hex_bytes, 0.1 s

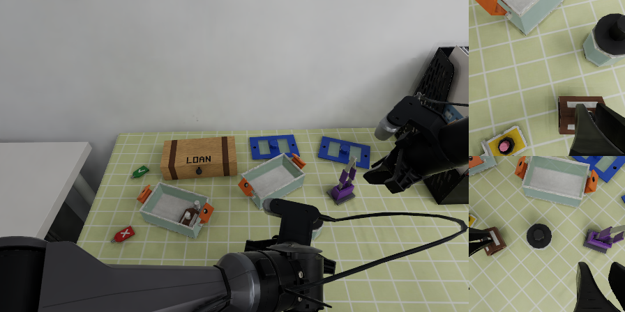R 238 370 292, -36 87 35, 71 1 70, 23. L 84 496 207, 12 86 49, 97 1 -26, 11. Camera 567, -2 74 67, 100 3 0

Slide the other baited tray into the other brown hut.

8017FE7FA800800800C0A7F9801802800800800FFF
